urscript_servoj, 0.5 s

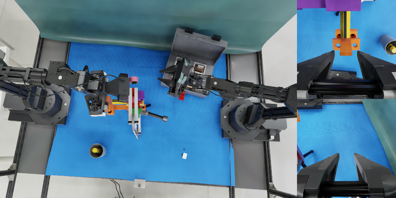R joints -17 -15 44 -32 -7 23, 121 -57 231, 24 87 -43, 97 -20 13, 24. L joints -3 -11 5 1 88 -8, -14 143 295, 1 -14 -99, -99 -10 0, 37. Camera -195 -21 1047, 25 1 -97, 8 -100 1
servoj([-0.3048, -0.2614, 0.7730, -0.5583, -0.1204, 0.4019]) # right
rq_move(164) # right
servoj([-0.0463, -0.1904, 0.0799, 0.0103, 1.5350, -0.1483]) # left
rq_move(113) # left

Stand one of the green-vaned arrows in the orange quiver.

servoj([-0.3872, -0.1939, 0.7557, -0.3055, 0.0733, 0.0908]) # right
rq_move(165) # right
servoj([-0.0476, -0.1953, 0.0482, 0.0125, 1.5558, -0.1487]) # left
rq_move(109) # left
